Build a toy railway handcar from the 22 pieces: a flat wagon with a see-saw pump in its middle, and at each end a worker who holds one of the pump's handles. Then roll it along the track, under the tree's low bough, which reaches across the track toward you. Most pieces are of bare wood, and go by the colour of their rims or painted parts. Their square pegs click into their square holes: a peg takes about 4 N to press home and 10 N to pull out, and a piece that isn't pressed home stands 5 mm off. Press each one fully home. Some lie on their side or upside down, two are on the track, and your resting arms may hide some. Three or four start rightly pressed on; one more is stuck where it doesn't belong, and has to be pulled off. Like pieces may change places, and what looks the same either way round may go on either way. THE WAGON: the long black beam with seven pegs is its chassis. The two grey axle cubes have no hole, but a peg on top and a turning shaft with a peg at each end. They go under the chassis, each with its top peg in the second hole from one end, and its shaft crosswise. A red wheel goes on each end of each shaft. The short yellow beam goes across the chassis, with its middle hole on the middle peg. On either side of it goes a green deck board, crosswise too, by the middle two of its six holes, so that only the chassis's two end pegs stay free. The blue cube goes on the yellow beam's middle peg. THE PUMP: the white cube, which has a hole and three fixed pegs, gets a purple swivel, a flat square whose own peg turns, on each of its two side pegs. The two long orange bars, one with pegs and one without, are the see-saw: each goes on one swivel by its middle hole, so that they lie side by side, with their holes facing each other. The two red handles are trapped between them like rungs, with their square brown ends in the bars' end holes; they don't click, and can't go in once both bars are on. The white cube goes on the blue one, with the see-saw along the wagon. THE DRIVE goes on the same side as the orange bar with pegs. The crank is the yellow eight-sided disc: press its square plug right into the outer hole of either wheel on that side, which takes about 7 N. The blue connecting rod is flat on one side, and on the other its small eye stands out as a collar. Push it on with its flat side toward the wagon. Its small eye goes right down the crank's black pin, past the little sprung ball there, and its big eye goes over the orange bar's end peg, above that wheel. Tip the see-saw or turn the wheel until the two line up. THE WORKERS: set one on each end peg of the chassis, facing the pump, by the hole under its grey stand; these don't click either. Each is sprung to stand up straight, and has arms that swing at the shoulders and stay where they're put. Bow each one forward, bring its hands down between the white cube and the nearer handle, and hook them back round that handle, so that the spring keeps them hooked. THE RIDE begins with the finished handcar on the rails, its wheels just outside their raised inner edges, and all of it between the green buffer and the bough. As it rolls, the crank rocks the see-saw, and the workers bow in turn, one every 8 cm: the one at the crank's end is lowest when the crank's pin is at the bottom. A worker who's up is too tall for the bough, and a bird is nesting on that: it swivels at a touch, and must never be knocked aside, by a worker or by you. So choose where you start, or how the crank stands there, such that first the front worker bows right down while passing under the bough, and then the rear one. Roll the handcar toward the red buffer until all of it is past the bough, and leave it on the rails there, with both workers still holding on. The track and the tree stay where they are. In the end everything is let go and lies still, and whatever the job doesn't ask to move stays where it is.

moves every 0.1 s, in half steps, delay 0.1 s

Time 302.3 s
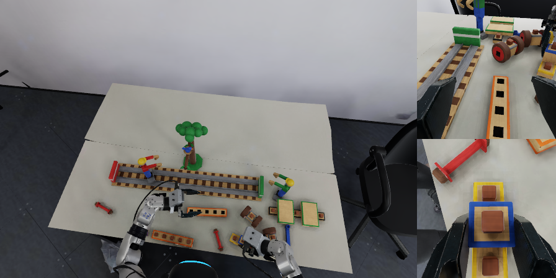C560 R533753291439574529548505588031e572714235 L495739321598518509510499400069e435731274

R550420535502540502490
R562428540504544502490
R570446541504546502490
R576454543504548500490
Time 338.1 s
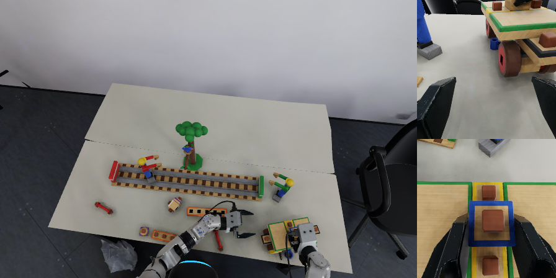C560 R579743298489571570599500515031e569716226 L546754304598518502502500400069e468737275

R503522488492504501490
R505526485490506501490
R506528483488506501490
R504526483488506501490
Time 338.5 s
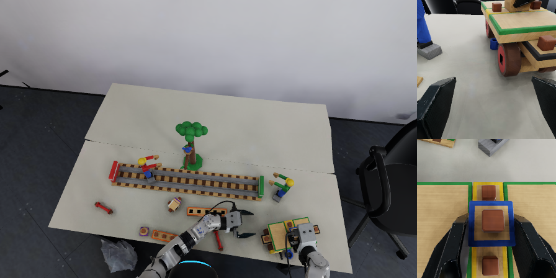C560 R579744298490571570599499515031e569716226 L546754304598518502502500400069e468737275

R502524484490504503490
R502524484490504503490
R502524484490504503490
R502524484490504503490
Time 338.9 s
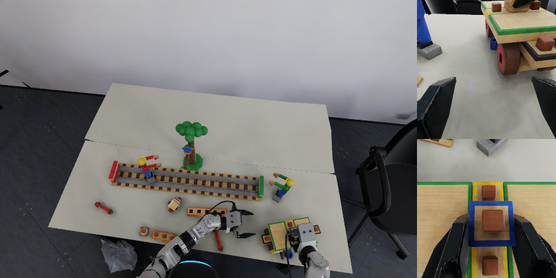C560 R579744298490571570599499515031e570716226 L546754304598518502502500400069e468737275

R500524484490504503490
R500524484490504503490
R500524484490504503490
R500524484488504503490
R500524484488504503490
R500524484488504503490
R500524484490504503490
R500524484490504503490
R500524484490504503490
R500524484490504505490
R501506486488504505490
R501490490488504505490
R501474492490504505490
R500460500
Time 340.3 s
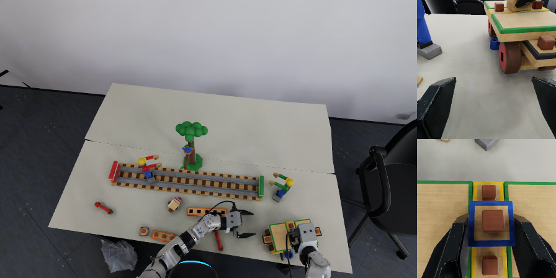C560 R580743296492574567599500513031e570715227 L546754304598518502502500400069e468737275

R497448506
R495442511
R495458509
R495476507
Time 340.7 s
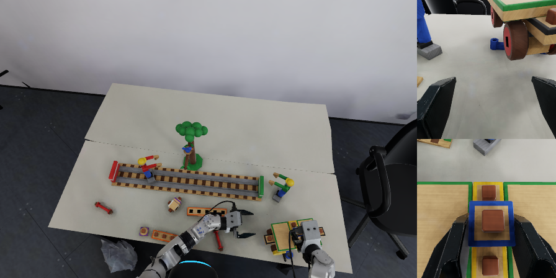C560 R581737297492575565599501511031e571711228 L546754304598518502502500400069e468737275

R496490504
R496490504
R496490504
R496490504
R496490504
R496492504
R496492504
R496492504
R496492504
R496492504
R496492504
R496492504 L479482514498492504500
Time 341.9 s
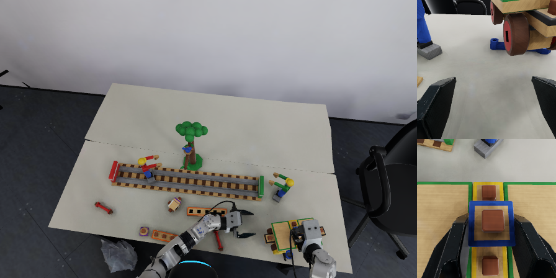C560 R580735297492575565599501511031e572710229 L546754304598518502502500400069e467737275

R498494504 L459466528499484508500
R498496502 L457460528499484506500
R473496517504504504490 L453466529496486504500
R449494533509508507490 L443474536496486504500
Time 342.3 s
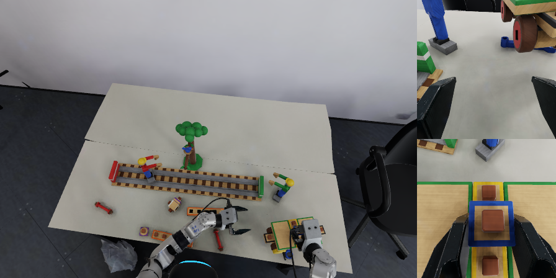C560 R580734298491574567599501511031e571711230 L540750308597523509509500400069e462738275

R433500537509508511490 L440478540496486504500
R428514525505508512490 L436480540496486502500
R426516523505508512490 L432484543498488502500
R428514521505506510490e478550542 L434488541498488502500
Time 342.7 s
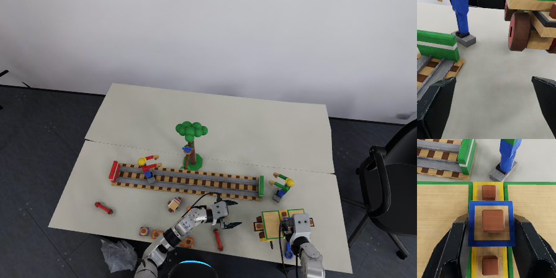C560 R568732306491566575600508505031e569721238 L528747315595526517518499402069e454737276

R426512519505506510490 L434490543498488502500
R420510522507506511490 L432494543498488502500
R414504524508502515490 L432496545498488504500
R416502526507504511490e500500498 L432500545498488502500
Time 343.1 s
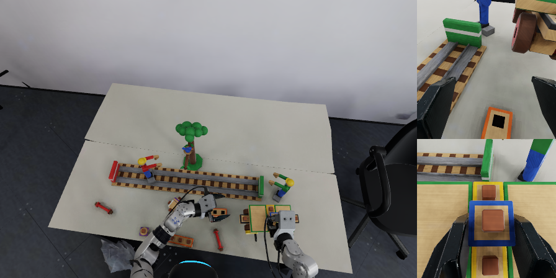C560 R557733310493561579599512500031e566728243 L518747322593529522523499403069e448735276

R413504531509504511490e497502506 L428504547498486502500
R415504530509504511490 L430504547498486502500
R415504532507504509490 L428508545498486502500
R415506534505504508490 L426514547498484504500
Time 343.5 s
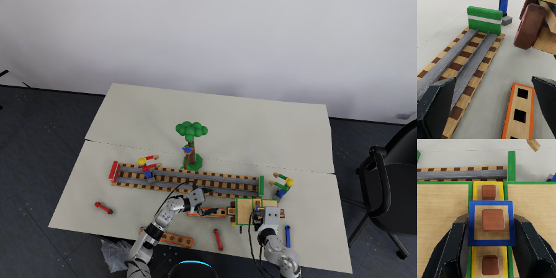C560 R545732315494556583599517496031e564729246 L507749328591532527529499404069e444734277

R422510530 L430512547500486502500
R427512535498502500490 L430520545498484504500
R434510545495504492490 L426524547500484504500
R440510540493502495490e468496563 L436520542503484506500
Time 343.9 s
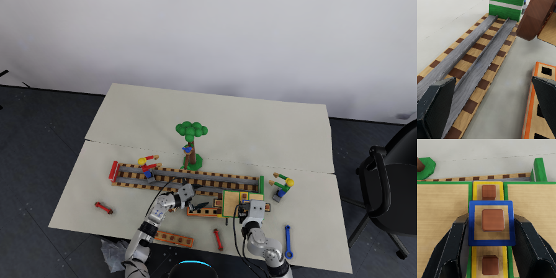C560 R533732322495554584598519494031e559731256 L497753334588534533536498407069e442732277

R448514545487502487490e471480569 L457508530502490504500
R455514557482502482490 L477498516502494502500
R457512556482500482490 L485494511
R469520555476498480490 L487494509
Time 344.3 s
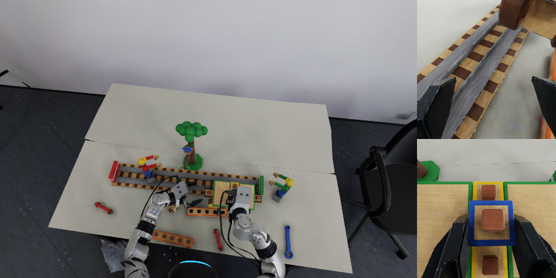C560 R525732332500561579599512491031e553727269 L493755337586535536539498408069e442732278

R483518556476496478490 L487494509
R487512555478494480490 L487494509
R489512533485494487490 L487494509
R492516525493498491490 L487494509
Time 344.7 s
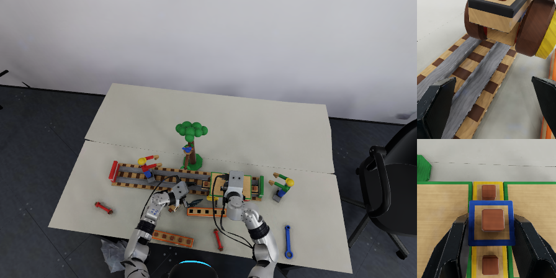C560 R524734340505570571599503490031e548721278 L493755337586535536539499408069e442732278

R494512525499498494490e473502513 L487494509
R493504529503498494490e471500515 L487494509
R495498527504498496490 L487494509
R500494522505500493490 L487494509
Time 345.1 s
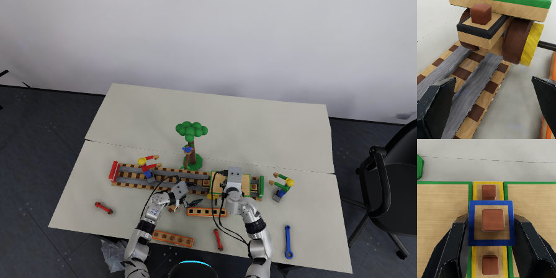C560 R525739344507573568599501489031e545721280 L493755337586535536539499408069e442732278

R490494521506498495490 L491496507
R488494519506498495490 L496496504
R488492521504496496490 L498498502
R488492517504496496490
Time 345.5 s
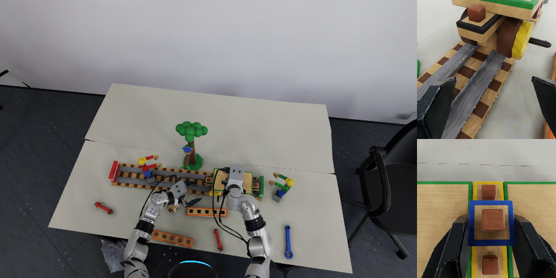C560 R527740347509573568599500486031e544719281 L492755338586535537540499408069e441731278

R485490513506496495490
R483490508506496495490
R480488506504494496490
R482488504504494496490
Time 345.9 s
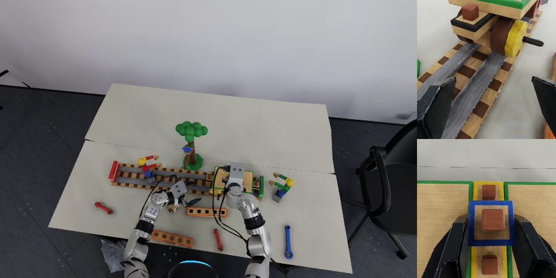C560 R527740348510572568599500485031e544719281 L491755338586536537540499408069e441731278

R482488504504494496490
R480488502504492496490
R480488502504492496490
R480488502504492496490
R480488504504492496490
R482488504504492496490
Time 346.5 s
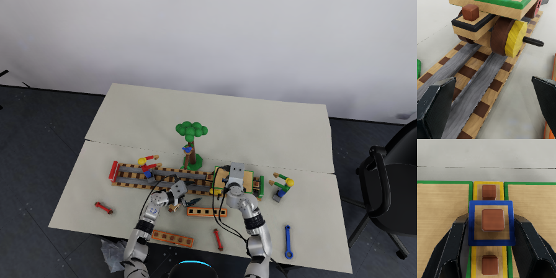C560 R527740348510573568599500485031e544719281 L491755338586535537540499408069e441731278

R486490503504496498490
R488490503504496498490
R488490503504496498490
R488490503504496498490
R490490503504496498490
R490490503
R490490503
R490490503
R490490503
R492492503
R492492503
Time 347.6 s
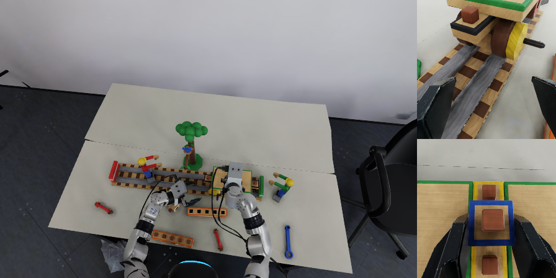C560 R526740348509572569599500487031e543718282 L491754338586535537540499408069e441731278

R492490503
R492490503
R492492503
R492492503
R492492503
R492492503
R492492503
R494492503
R496494502
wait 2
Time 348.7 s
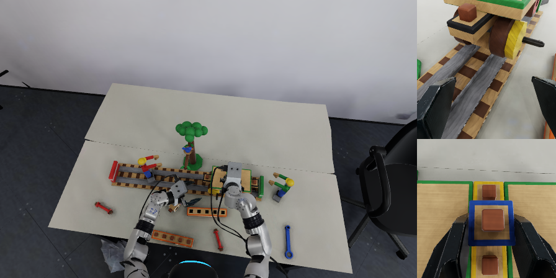C560 R525739349509571570599499488031e543718282 L491754338586535537540499408069e441731278

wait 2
R502502500504500500490
R506504499506500499490
R504506500
R508504499
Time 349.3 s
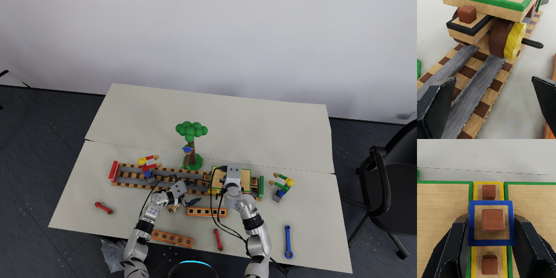C560 R525739349508570571599499489031e543719281 L491754338586535537540499408069e441731278

R506502501
R506502499
R506502499
R506502499
